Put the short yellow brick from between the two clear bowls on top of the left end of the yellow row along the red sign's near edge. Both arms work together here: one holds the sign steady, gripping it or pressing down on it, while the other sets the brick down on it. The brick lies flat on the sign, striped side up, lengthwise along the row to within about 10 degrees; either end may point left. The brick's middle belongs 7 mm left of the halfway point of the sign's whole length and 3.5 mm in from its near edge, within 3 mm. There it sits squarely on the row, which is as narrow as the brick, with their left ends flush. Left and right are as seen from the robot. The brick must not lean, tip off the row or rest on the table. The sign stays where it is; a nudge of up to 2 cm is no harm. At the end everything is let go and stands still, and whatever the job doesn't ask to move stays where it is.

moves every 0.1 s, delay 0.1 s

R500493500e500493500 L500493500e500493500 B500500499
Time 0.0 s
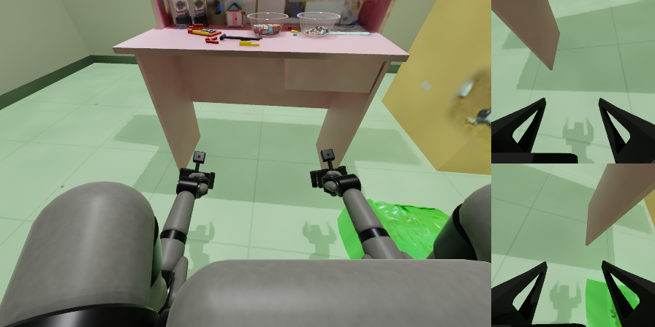C546 R584655386511566574598479504089e575603268 L450657386490565575598519496089e457604268

R500486500e500486499 L500485500e500486500
R500480500e500481499 L500480500e500480500
R500478500e500479500 L500479500e500479500
R500478500e500478500 L500478500e500478500
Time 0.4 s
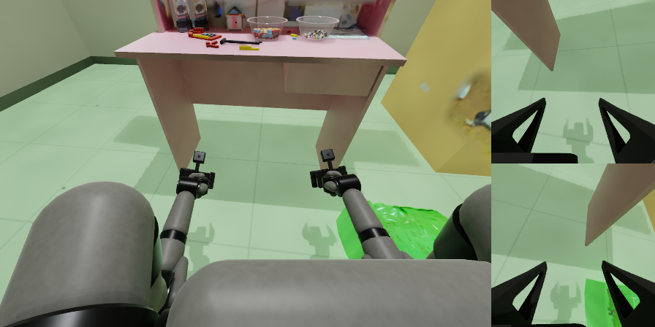C546 R581657382511566574598479504089e572605264 L446658382490565575598519496089e453605264

R500478500e501478500 L500478500e500478500
R500478500e501478500 L500477500e500478500
R500478500e500478499 L500478500e500478500
R500478500e500479499 L500478500e500478500
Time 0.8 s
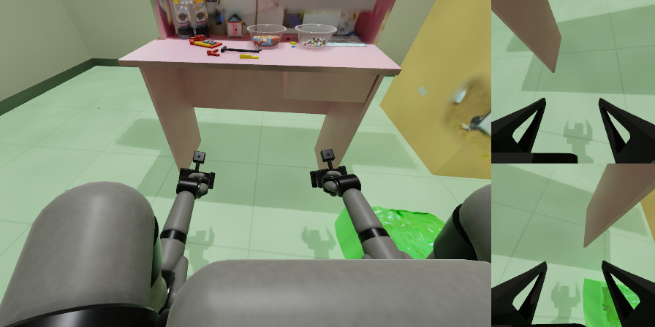C546 R584655385511566574598479504089e575603267 L449656385490565575598519496089e457603267

R500478500e500478499 L500478500e500478500
R500478500e501478499 L500478500e500478500
R500478500e501478499 L501478500e500478500
R500478500e500479499 L500478500e500478500
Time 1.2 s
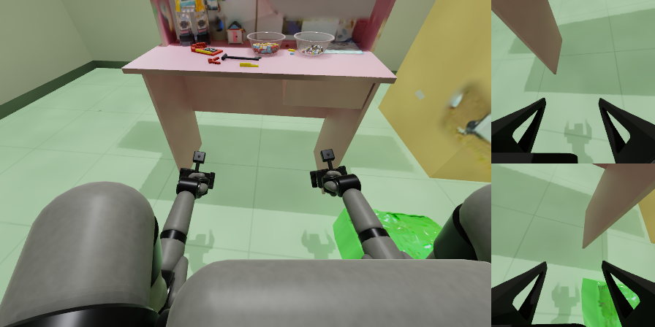C545 R582654384512566574598479502089e571601266 L447655386491565575598519495089e453602268

R500478500e500479499 L500478500e500478500
R500478500e501478499 L501478500e500478500
R500478500e501478499 L500478500e500478500
R500478500e501478499 L500478500e500478500
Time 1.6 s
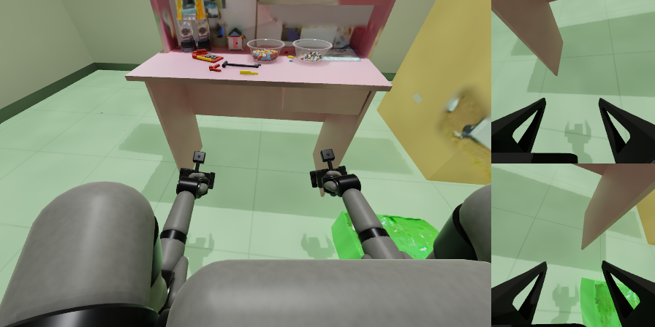C546 R583656384510566574598479505089e575604267 L448657383489565575598519497089e457604265

R500478500e500478499 L501478500e500478500
R501478500e500478499 L500478500e500478500
R501478500e501478499 L500478500e500478500
R500478500e501478499 L501478500e500478500
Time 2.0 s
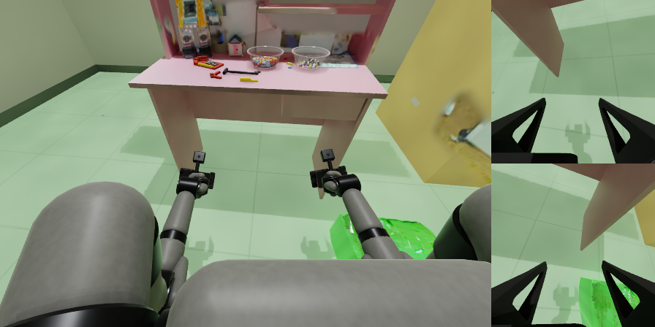C546 R585654385511566574598479503089e575602267 L450655385490565575598519496089e457602268

R500478500e501478499 L500478500e500478500
R500478500e500478499 L500478500e500478500
R501478500e500478499 L500478500e500478500
R500478500e501478499 L500478500e500478500
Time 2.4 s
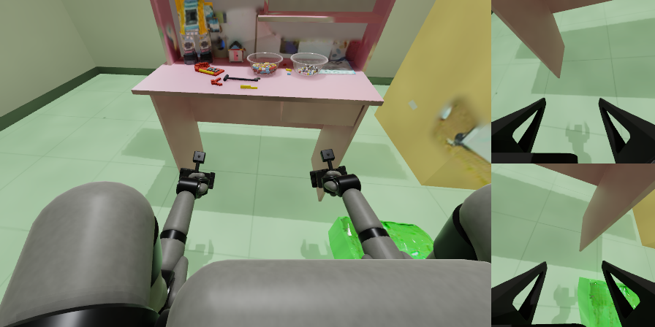C546 R581656384510566574598479505089e574604266 L447657383489565575598519497089e455604265

R500478500e501479499 L500478500e500479500
R501478500e501479499 L501478500e500478500
R501478500e501478499 L500479500e500478500
R500478500e500478499 L500479500e500478500
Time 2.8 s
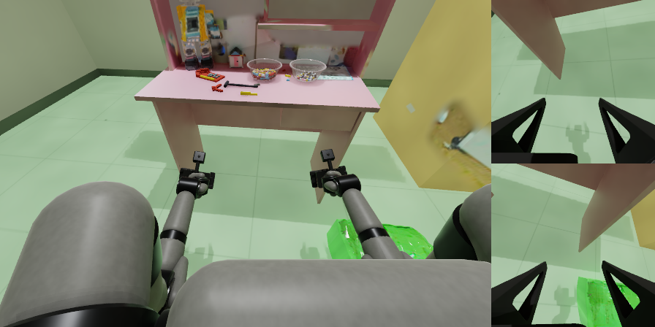C546 R582656384511566574598479504089e574604267 L448658384490565575598519496089e455605266

R500478500e500478499 L500478500e500478500
R500478499e501478499 L501478500e500478500
R500478500e501478499 L501478500e500478500
R501478500e501478500 L500478500e500478500
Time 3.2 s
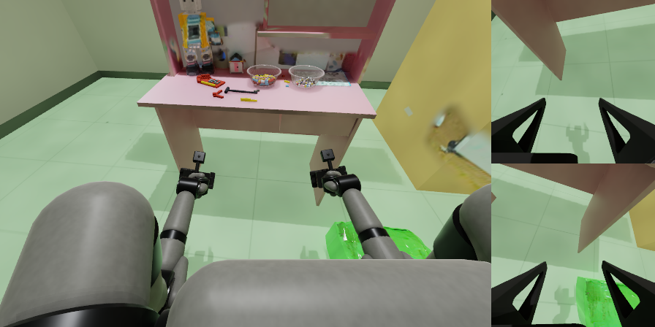C545 R583653384511566574598479504089e575601266 L449654383490565575598519496089e456601265

R501478500e500478499 L500478500e500478500
R500478500e500478499 L500478500e500478500
R500478500e501478499 L500478500e500478500
R500478500e501478499 L500479500e500478500
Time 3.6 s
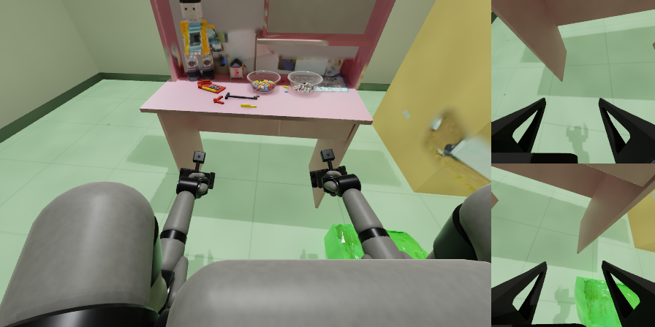C545 R582651388511566574598479504089e573599270 L447653387490565575598519496089e455600269

R501478500e501478499 L500478500e500478500
R501478500e501478499 L500478500e500478500
R500478500e500478499 L500478500e500478500
R500478500e500478499 L500478500e500478500
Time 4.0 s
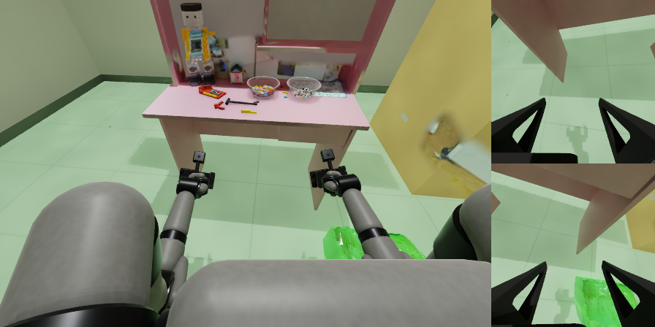C545 R582653388511566574598479504089e573601271 L447654388490565575598519496089e454601270

R501478500e501478499 L500478500e500479500
R500478500e501479499 L500478500e500479500
R500478500e501478499 L500478500e500478500
R500478500e500478499 L500479500e500478500
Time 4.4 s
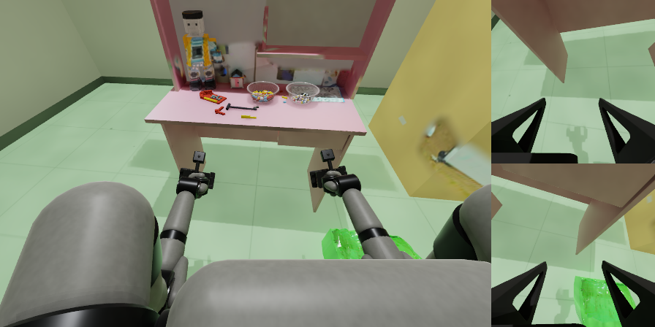C545 R584659387511566574598479503089e575607269 L449661387490565575598519496089e456608269

R501477500e500478499 L500478500e500478500
R501478500e501478499 L500478500e500478500
R500478500e501478499 L500478500e500478500
R500478500e501478499 L500478500e500478500
